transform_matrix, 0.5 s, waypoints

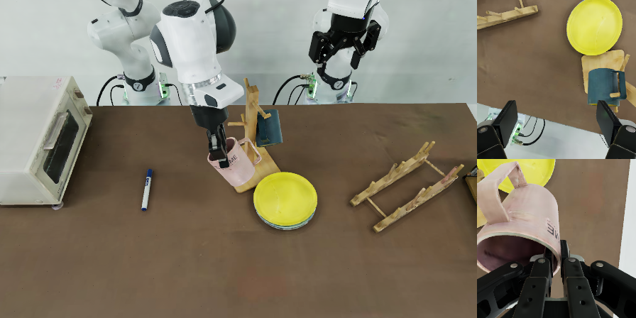R 605 -52 254, 31 20 -93, 95 -2 31, 10. L 462 209 402, 2 3 -100, 27 -96 -2, 80. Camera 1066 -35 892, -59 2 -81, 3 100 1
right matrix: -0.045 0.949 0.312 0.605 0.980 -0.018 0.196 -0.052 0.191 0.315 -0.930 0.254; gripper: 0.010
left matrix: 0.963 0.268 0.024 0.462 0.267 -0.963 0.032 0.209 0.031 -0.024 -0.999 0.402; gripper: 0.080

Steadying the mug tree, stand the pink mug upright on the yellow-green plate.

right matrix: -0.282 0.920 0.273 0.636 0.959 0.262 0.108 0.001 0.028 0.292 -0.956 0.233; gripper: 0.000
left matrix: 0.969 0.248 0.006 0.439 0.248 -0.969 -0.003 0.302 0.005 0.004 -1.000 0.399; gripper: 0.087
